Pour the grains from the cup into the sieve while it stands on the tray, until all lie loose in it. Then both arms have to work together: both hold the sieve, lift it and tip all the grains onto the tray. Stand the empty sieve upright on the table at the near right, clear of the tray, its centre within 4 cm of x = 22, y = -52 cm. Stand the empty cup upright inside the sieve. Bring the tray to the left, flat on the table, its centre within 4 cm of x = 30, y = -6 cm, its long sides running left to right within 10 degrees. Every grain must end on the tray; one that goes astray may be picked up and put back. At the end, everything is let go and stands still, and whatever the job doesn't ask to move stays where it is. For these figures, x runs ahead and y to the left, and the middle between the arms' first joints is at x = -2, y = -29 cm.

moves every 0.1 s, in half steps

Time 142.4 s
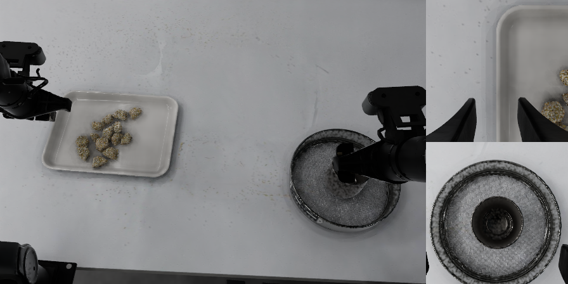C559 R561645323495592540600502508098 L416664359502595530600500494035

L502428498
L502462498
L502488498
L500492500
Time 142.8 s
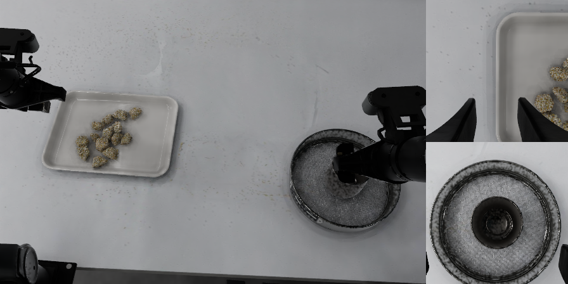C559 R561645323495592540600502508098 L416658358502596529600500494035

L500492502
L500492502
L500494502
L500496502
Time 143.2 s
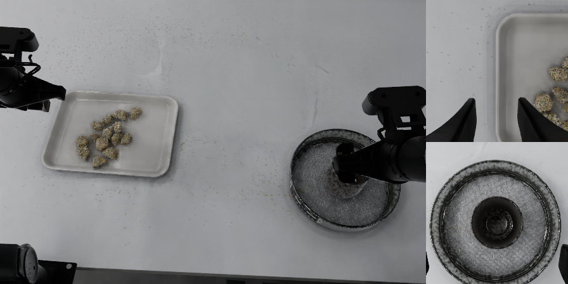C559 R561645323495592540600502508098 L416657358502596529600500494035

hold
hold
hold
hold
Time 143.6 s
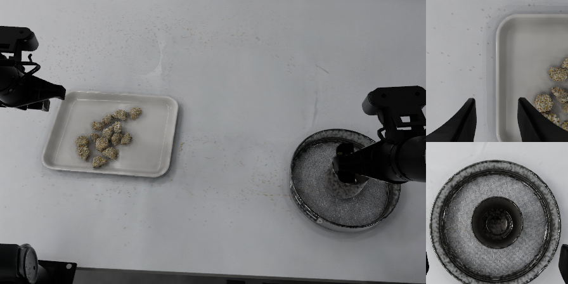C559 R561645323495592540600502508098 L416657358502596529600500494035

hold
hold
hold
hold
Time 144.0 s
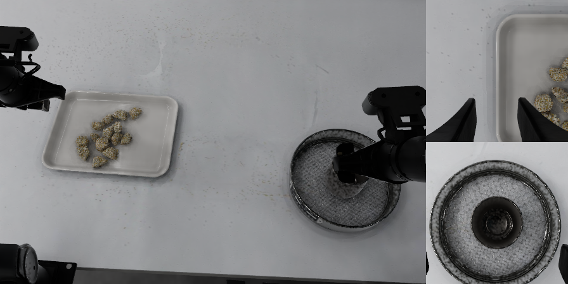C559 R561645323495592540600502508098 L416657358502596529600500494035

hold
hold
hold
hold
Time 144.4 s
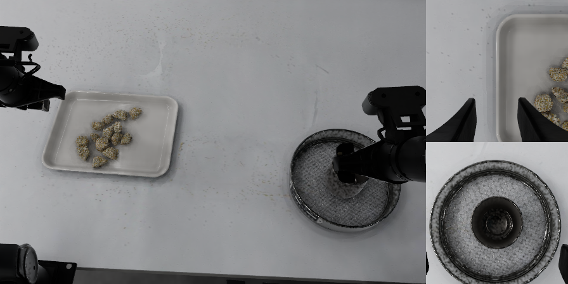C559 R561645323495592540600502508098 L416657358502596529600500494035

done
